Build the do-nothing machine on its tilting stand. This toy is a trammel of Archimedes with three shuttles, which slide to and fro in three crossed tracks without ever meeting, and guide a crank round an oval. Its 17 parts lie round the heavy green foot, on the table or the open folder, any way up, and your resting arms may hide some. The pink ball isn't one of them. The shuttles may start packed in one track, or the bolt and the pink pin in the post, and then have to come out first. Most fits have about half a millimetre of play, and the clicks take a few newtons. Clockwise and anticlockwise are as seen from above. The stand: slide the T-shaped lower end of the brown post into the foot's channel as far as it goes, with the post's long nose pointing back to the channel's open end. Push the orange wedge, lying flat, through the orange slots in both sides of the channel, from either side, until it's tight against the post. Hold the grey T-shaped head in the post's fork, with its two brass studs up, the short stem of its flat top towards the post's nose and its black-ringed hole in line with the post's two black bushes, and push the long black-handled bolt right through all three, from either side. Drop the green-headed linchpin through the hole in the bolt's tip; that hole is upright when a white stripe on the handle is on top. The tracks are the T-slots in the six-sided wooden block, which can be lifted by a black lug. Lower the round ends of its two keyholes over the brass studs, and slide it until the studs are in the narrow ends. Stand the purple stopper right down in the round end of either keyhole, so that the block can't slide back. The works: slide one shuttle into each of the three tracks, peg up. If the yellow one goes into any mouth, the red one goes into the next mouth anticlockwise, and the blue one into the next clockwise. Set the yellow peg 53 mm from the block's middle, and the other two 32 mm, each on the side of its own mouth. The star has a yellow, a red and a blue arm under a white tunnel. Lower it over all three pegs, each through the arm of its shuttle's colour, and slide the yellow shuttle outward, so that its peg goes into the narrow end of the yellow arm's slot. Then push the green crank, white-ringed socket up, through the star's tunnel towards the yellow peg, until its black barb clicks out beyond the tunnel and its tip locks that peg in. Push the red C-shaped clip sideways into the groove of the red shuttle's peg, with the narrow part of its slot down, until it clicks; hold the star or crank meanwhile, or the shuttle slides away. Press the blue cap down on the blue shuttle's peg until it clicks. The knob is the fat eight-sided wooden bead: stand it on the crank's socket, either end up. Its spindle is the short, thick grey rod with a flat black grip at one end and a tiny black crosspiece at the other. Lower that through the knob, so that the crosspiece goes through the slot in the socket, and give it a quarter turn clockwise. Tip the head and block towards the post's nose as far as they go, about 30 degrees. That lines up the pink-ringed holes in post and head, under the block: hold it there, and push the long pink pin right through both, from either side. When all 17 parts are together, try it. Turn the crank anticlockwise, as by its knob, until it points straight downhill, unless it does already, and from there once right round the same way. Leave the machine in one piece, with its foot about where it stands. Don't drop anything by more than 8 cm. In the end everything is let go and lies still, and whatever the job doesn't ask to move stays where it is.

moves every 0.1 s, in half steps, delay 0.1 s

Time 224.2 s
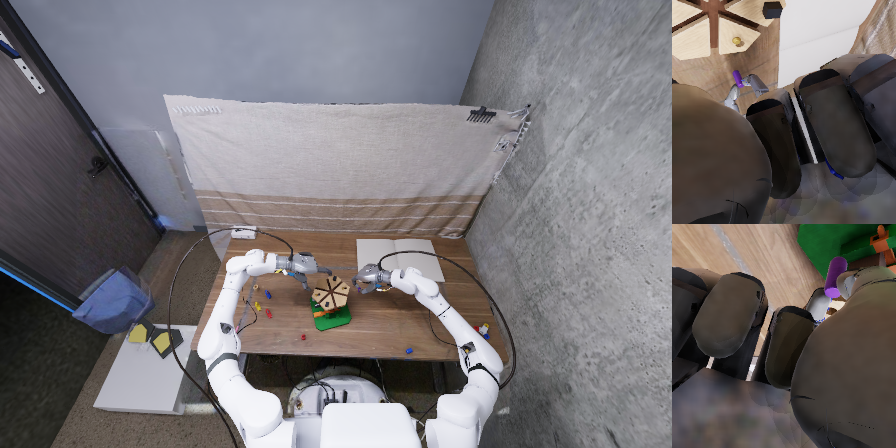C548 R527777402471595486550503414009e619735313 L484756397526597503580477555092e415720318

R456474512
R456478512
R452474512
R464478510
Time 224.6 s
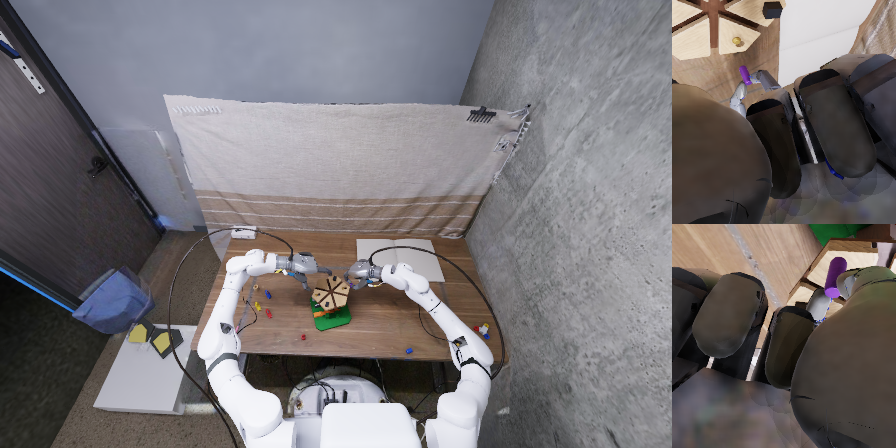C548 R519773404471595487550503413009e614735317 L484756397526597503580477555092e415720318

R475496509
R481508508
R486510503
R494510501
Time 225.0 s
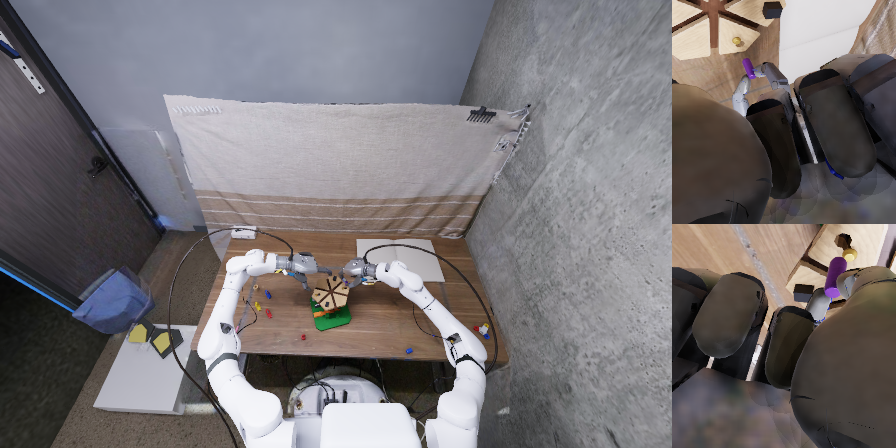C548 R515774405471595487550503414009e611736319 L484756397526597503580477555092e415720318

R498512501
R500516500
R499518498
R499518498
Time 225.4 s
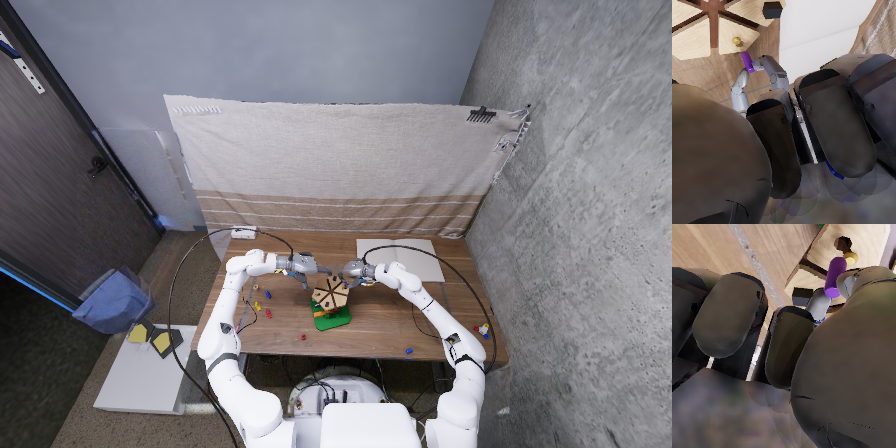C548 R515776406471595487550504413009e611736319 L484756397526597503580477555092e415720318

R499514498
R499508498
hold
hold
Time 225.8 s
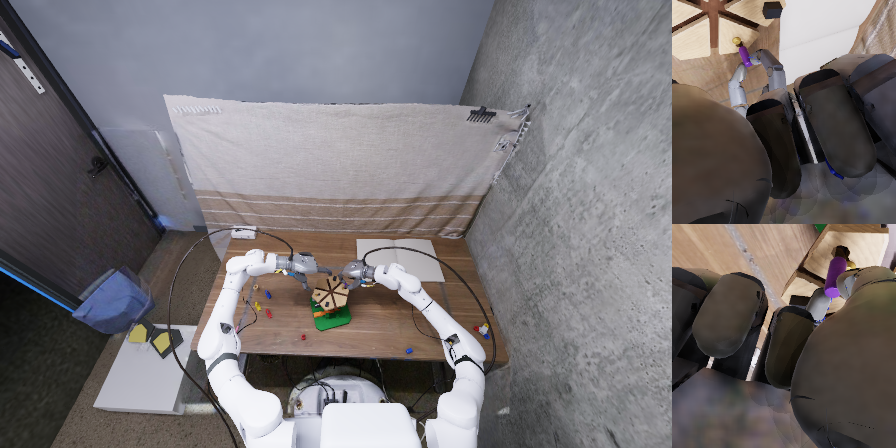C548 R515778405471595487550504413009e610737319 L484756397526597503580477555092e415720318

hold
R500506500
R503512501497500499495
R502510499
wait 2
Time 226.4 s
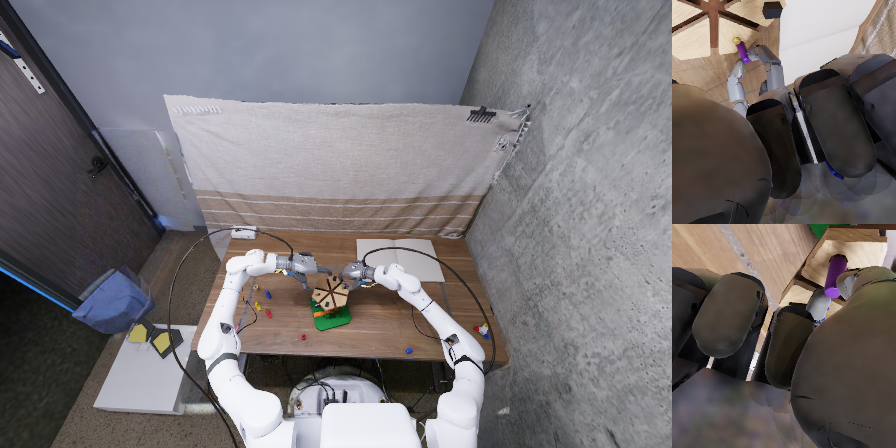C548 R515779405471595486550503413009e610737319 L484756397526597503580477555092e415720318

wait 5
R500502500
R500504500
R500508500
R500510500
R500512500
R500512500
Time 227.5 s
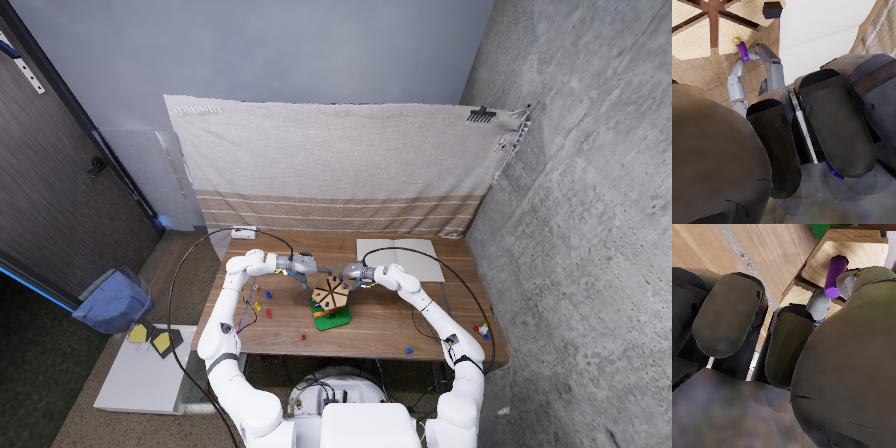C548 R515780405471595486550503413009e610737319 L484756397526597503580477555092e415720318

R500508500
R499506498
hold
hold
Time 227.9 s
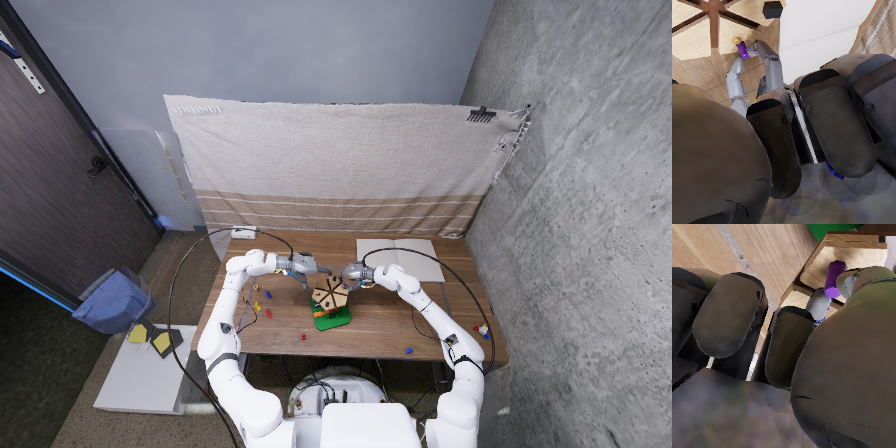C548 R515781405471595486550503413009e610738319 L484756397526597503580477555092e415720318

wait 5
R500502500
R500506500502500499495
R500508500
R500510500501500497495
R502506499
hold
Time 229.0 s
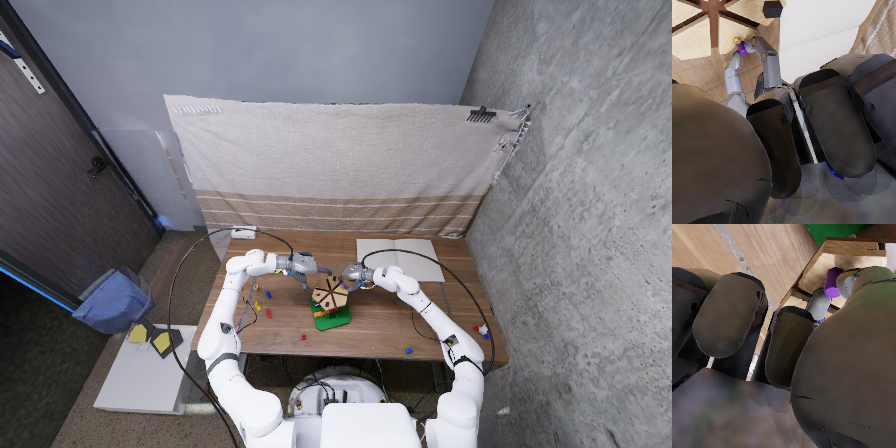C548 R515783405472595487550503414009e610738318 L484756397526597503580477555092e415720318

hold
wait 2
R503500501500500500517
R503500501500500500517
R503500501500500500512
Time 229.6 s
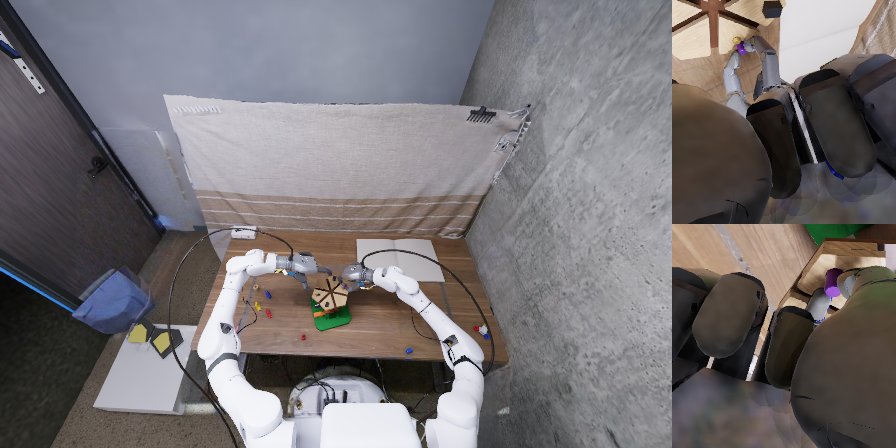C548 R515783405472595487550503414019e610738318 L484756397526597503580477555092e415720318

hold
hold
hold
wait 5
R505480504 L484514504498488501465
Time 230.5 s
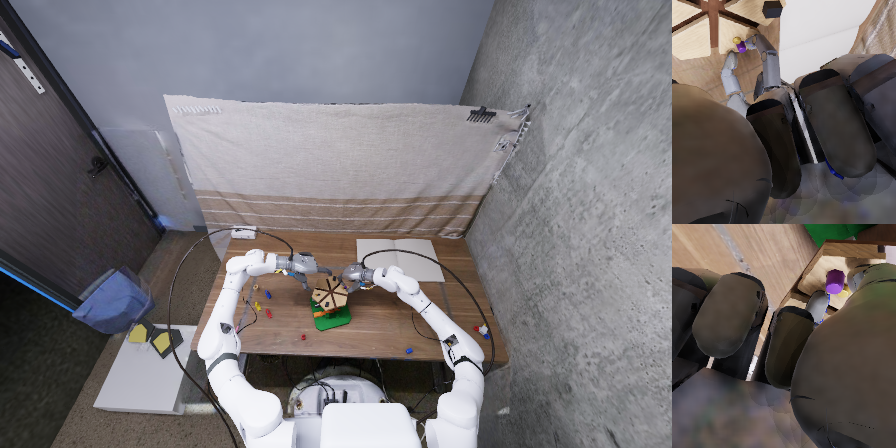C548 R515783405472595487550503414021e610738318 L484756397526597503580477555092e413720316

R510462506 L467526506496478502465
R518454508505500502540 L450542504496470505486
R522460507511500503540 L446546504496466505500
R530482502518498508540 L442550501496464505500
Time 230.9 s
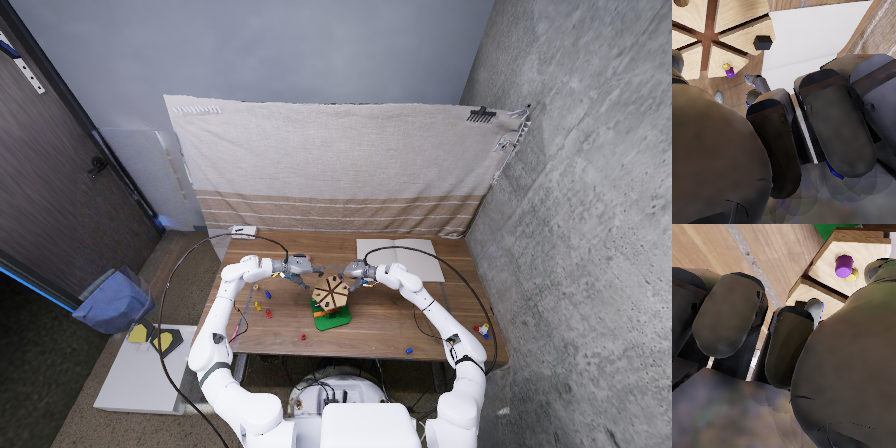C548 R517776406471595490550506414057e613737317 L476762400523597506568480571056e407723308

R539500497524496515536 L442552501493462504500
R532514492514498509524 L467534497495478503500
R536520490514500509508 L467534497496478502500
R535510493525498516500 L457536505497470504500
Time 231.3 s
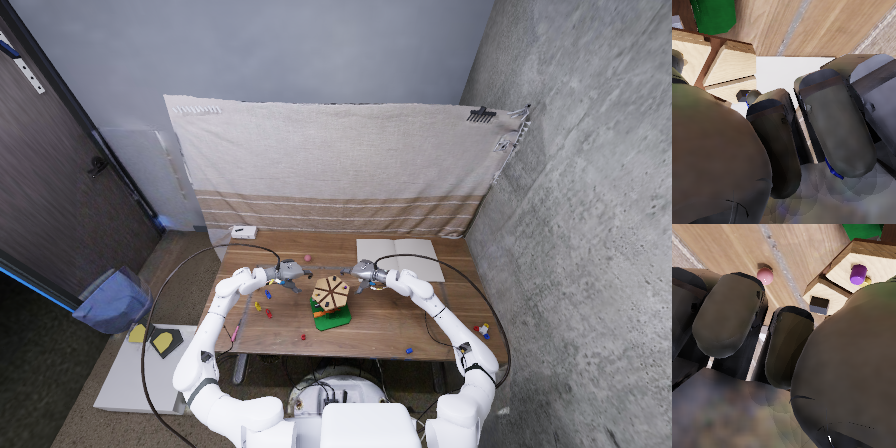C548 R522774407462592503551523417092e620738310 L467769401520598508552483584056e401725297

R533516494516498509500 L462534500496478505500
R536524490515498508500 L467534497495480503500
R535512493524496515500 L455538506495470503500
R532516492515498510500 L464530501497478504500
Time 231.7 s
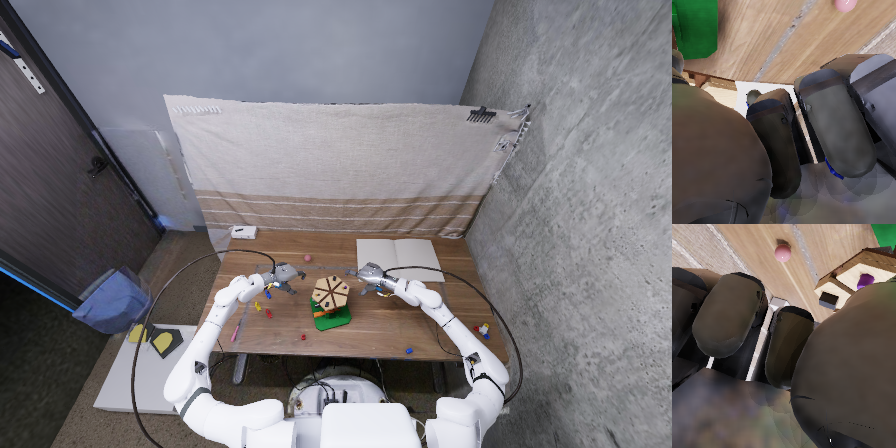C548 R529774406453586517549542424092e625739302 L458776403515598508534487593056e398724290

R534522491514500509500 L469532496496478502500
R535512493524498515500 L457538505495468503500
R530516493515498510500 L466532500495478503500
R528522492510500506500 L471532497496480502500
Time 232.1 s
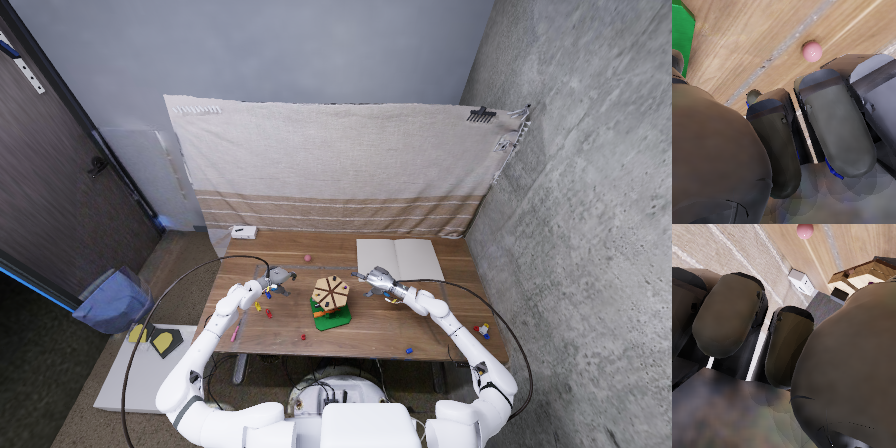C548 R535777405446580526547554430092e628740296 L450782403512599508519490598056e395723284

R525510496516498509500 L455536506496470502500
R521512498511500508500 L464530501495478503500
R511512499 L470532500495478503500e504524486
L458538506496468505500e508532485
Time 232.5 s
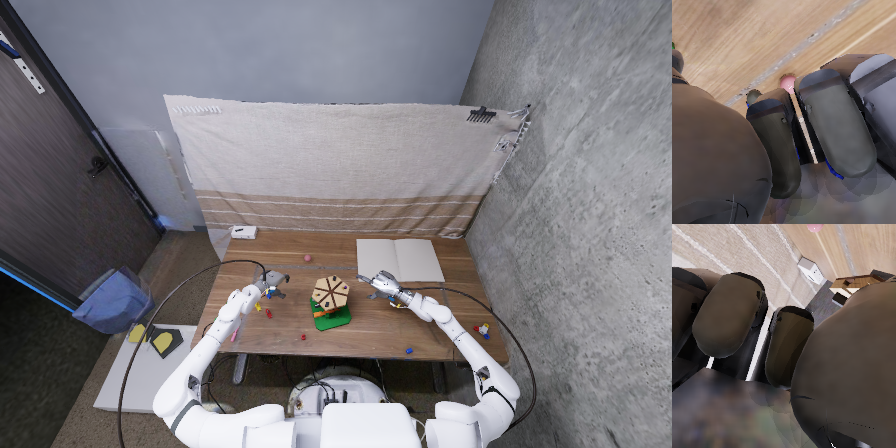C548 R538778405442575532544561435092e629741293 L442787405508599508502492600056e395725282

L471532502496478502500
L475530500496478500500
L458536506496468502500
L471530502496478502500
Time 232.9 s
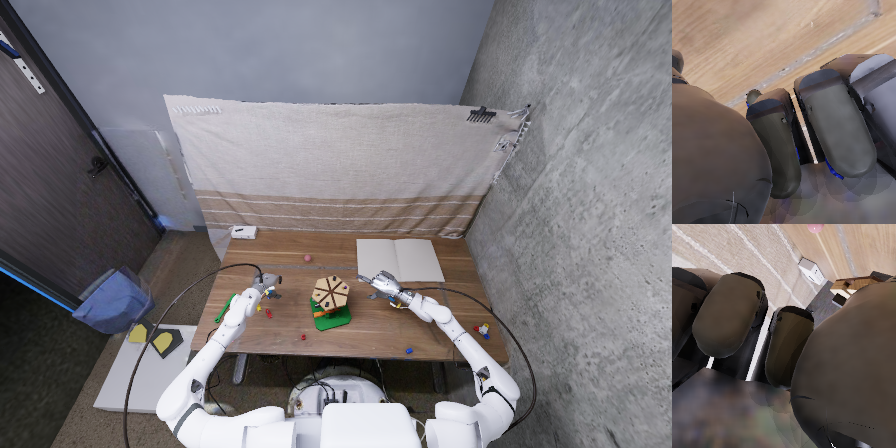C548 R538778405442575532544562435092e629741293 L433794406504600507480494598056e396729280

L475534500496480500500
L463538506496472502500
L471534502496478502500e515532503
L479532500496482500500
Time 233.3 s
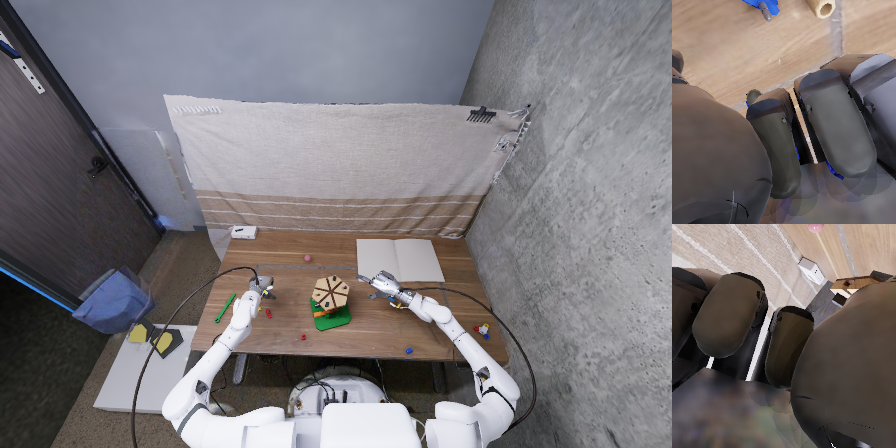C548 R538778405442575532544562435092e629741293 L427800407501600505466496594056e398733281

L473528505496480500500
L471526504496480502500
L481520503498484501500
L488518502497488499500
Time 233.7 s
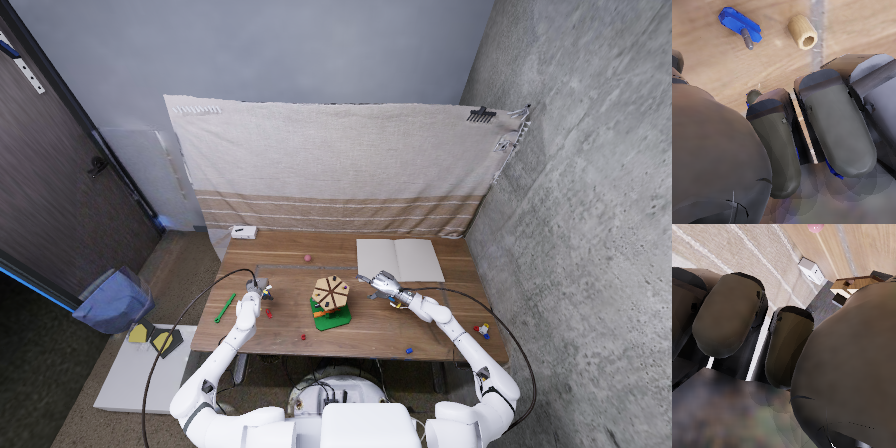C548 R538778405442575532544562435092e629741293 L421804408500600504454497589056e401737282

L489518501497490499500
L490514503498492501500
L492514502498492501500
L492512502497492499500
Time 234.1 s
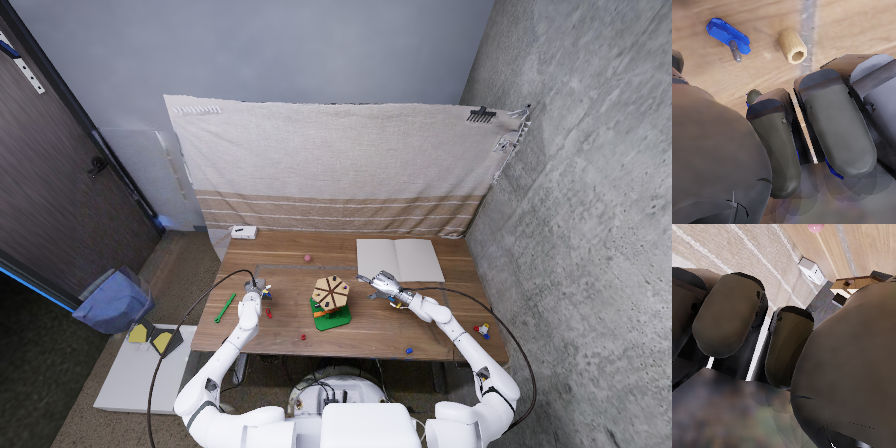C548 R538778405442575532544562435092e629741293 L419806408499600502448497586056e402739284

L491512500497492499500
L492510502498494501500
L500508500
L504506498
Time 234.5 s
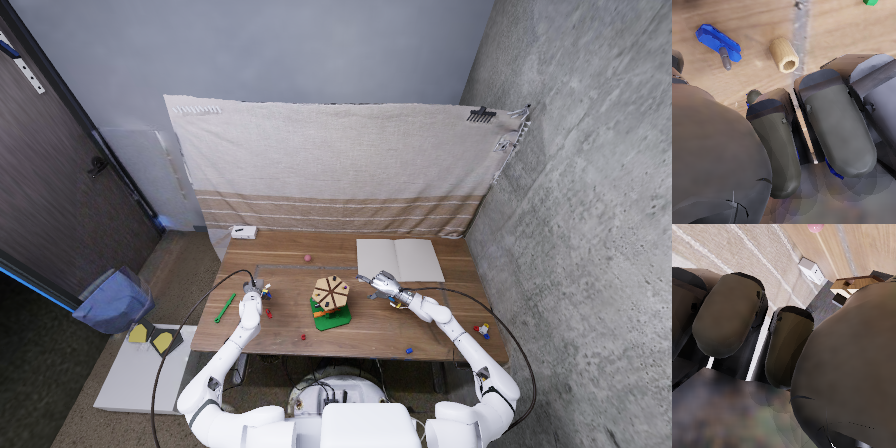C548 R538778405442575532544562435092e629741293 L417808409499600501445498584056e403740285

L504504498
L504504498
L504504498
L504504498
L502502499
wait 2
L500514521500500500467
L498528539500500500467
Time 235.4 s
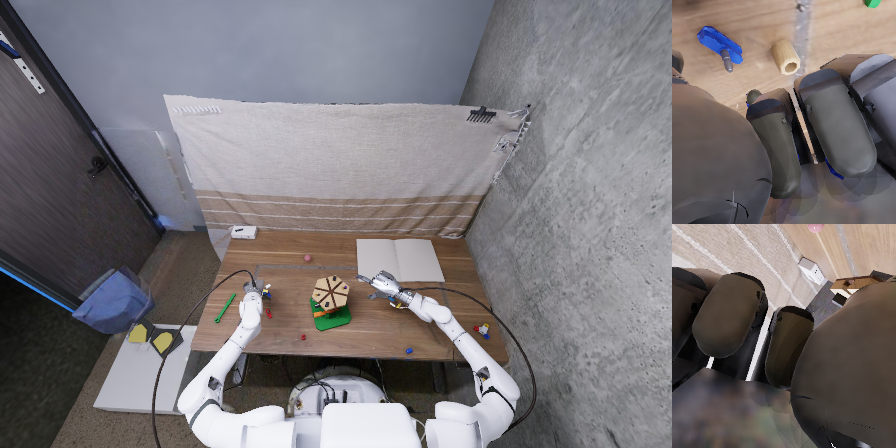C548 R538778405442575532544562435092e629741293 L417809410499600501445498584037e404741287

L498532547502500499488
L496528543
L495520530
L497518520
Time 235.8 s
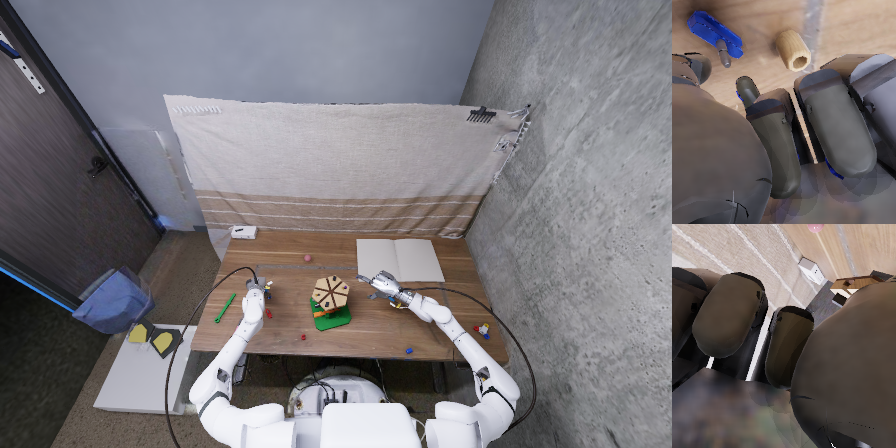C548 R538778405442575532544562435092e629741293 L417816417499600501445498584022e409744292

L497520515
L497520511
L497514506
L497510504
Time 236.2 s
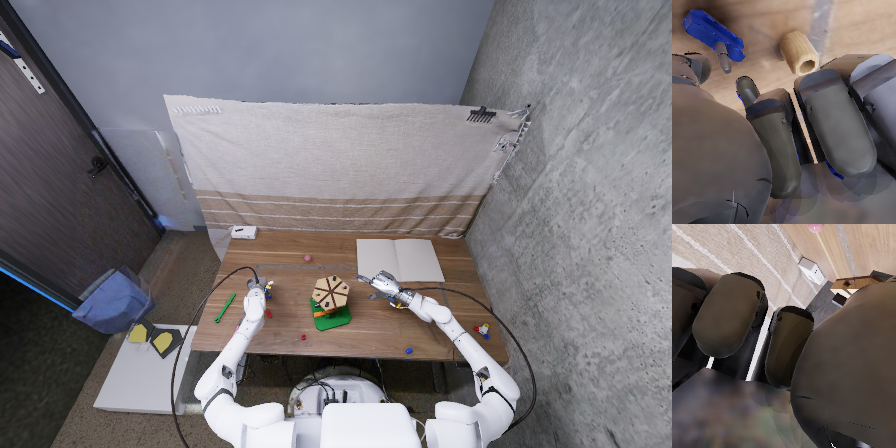C548 R538778405442575532544562435092e629741293 L417819419499600501445498584022e411745294

L499510503
L499512503
L499510503
L499510503
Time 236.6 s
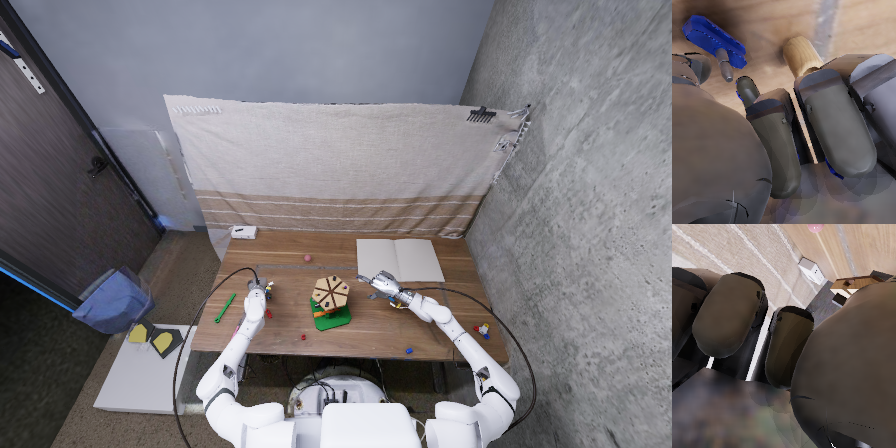C548 R538778405442575532544562435092e629741293 L417822419499600501445498583022e412746294

L499508503
L498506501
hold
hold
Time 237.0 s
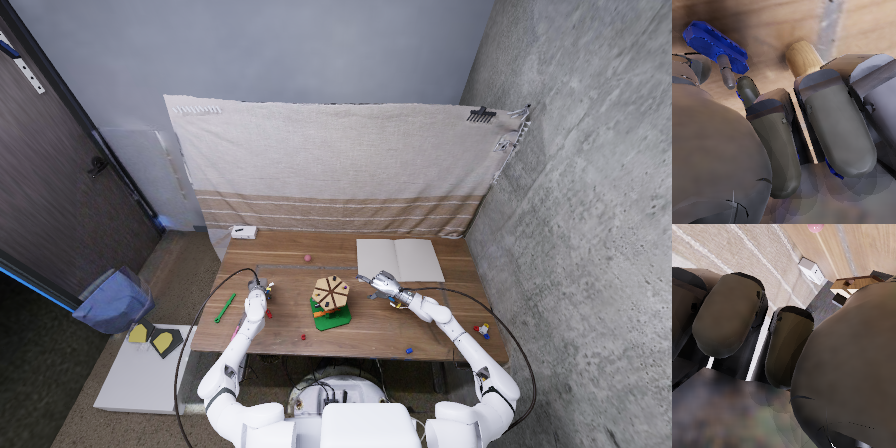C548 R538778405442575532544562435092e629741293 L417823419499600502445498583022e412746295

hold
L498500501500502500476
L498500501500502500476
hold
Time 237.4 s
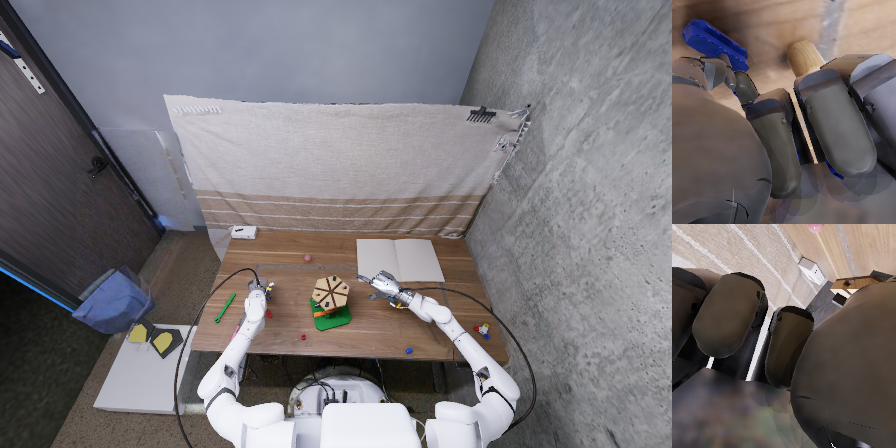C548 R538778405442575532544562435092e629741293 L417823419499600502446498584005e412746295

hold
hold
hold
hold
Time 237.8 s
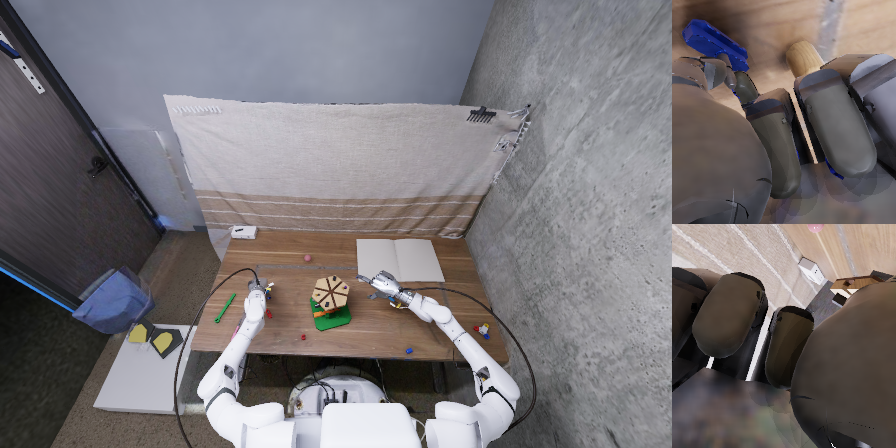C548 R538778405442575532544562435092e629741293 L416823419499600502446498584005e412746294

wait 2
L503476501
L503454501
L517444516500504500497
L529448530501508497497
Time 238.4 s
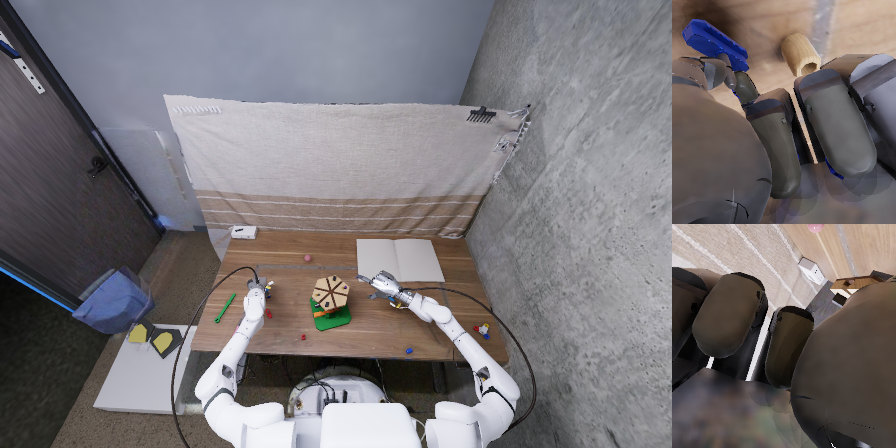C548 R538778405442575532544562435092e629741293 L417817419499600501446499584005e411744295

L548460540503512496497
L559474543501516497497
L558484537498514496497
L556482538500514496497
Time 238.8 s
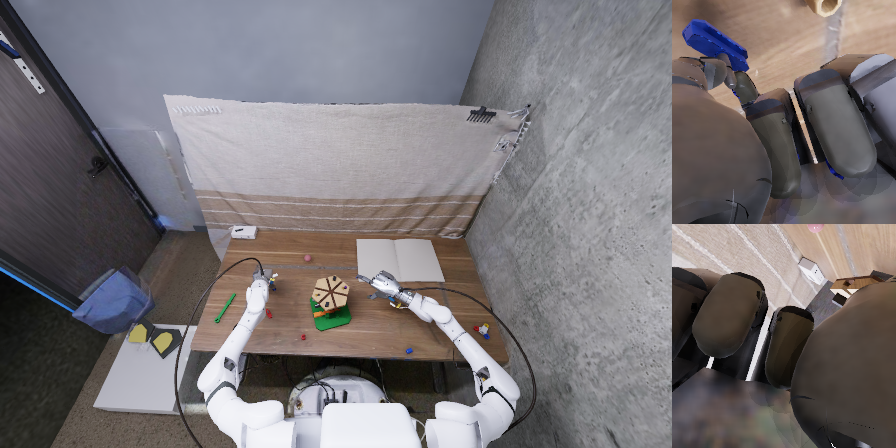C548 R538778405442575532544562435092e629741293 L427811427501600501454500589005e413742301

L561482538501516497497
L562484535501516497497
L565484533501518497497
L565482533500518496497
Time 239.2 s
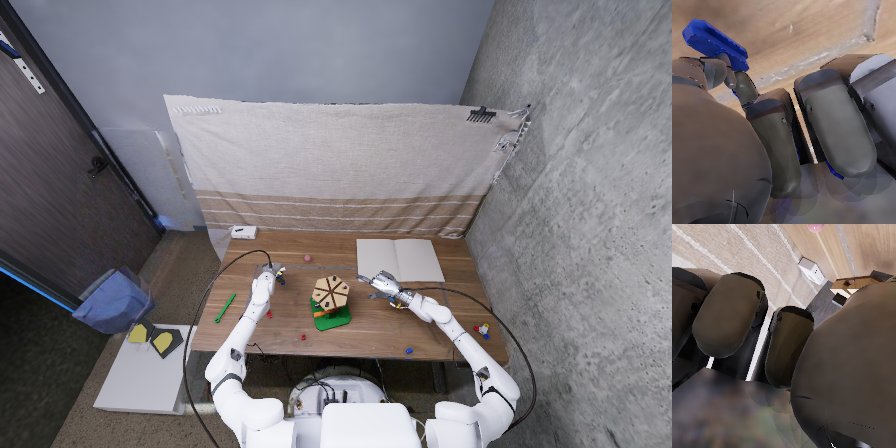C548 R538778405442575532544562435092e629741293 L438808434504600501465500594005e417741307

L563482530500516496497
L565480529501518497497
L570482526501520497497
L567482523501518497497
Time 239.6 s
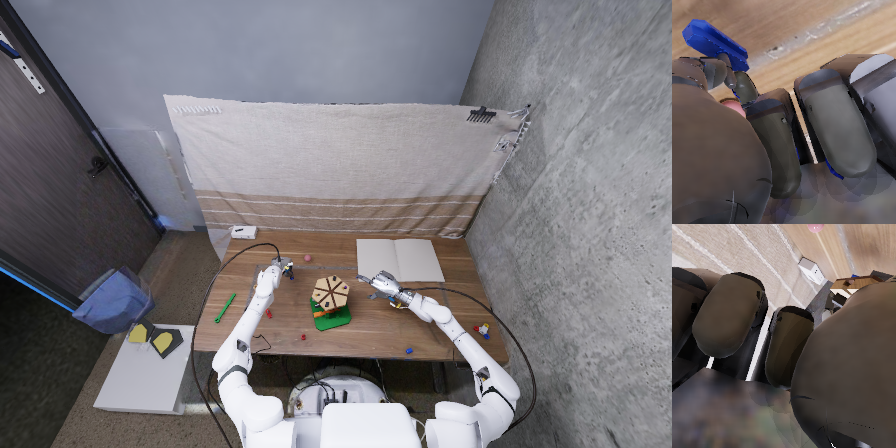C548 R538778405442575532544562435092e629741293 L451805439506600501477501597005e422739313

L566480522501518497497
L569478520501520497497
L568478518503518496497
L569476515503518496497
